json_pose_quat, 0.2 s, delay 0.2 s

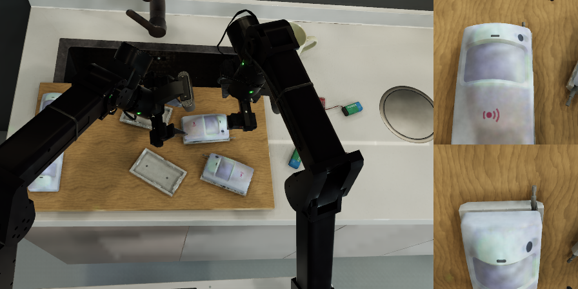R 409 -147 108, -2 18 -98, -100 -6 0, 78. L 398 -42 88, 6 -70 -72, -100 -9 1, 70. Camera -5 -6 862, 40 -14 -91, -5 -99 12
{"right": {"position": [0.409, -0.147, 0.108], "rotation": [0.061, -0.726, 0.682, 0.068], "gripper": 0.078}, "left": {"position": [0.398, -0.042, 0.088], "rotation": [0.257, 0.684, -0.624, 0.276], "gripper": 0.070}}

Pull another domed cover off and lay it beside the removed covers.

{"right": {"position": [0.406, -0.133, 0.110], "rotation": [0.061, -0.732, 0.675, 0.063], "gripper": 0.079}, "left": {"gripper": 0.069}}
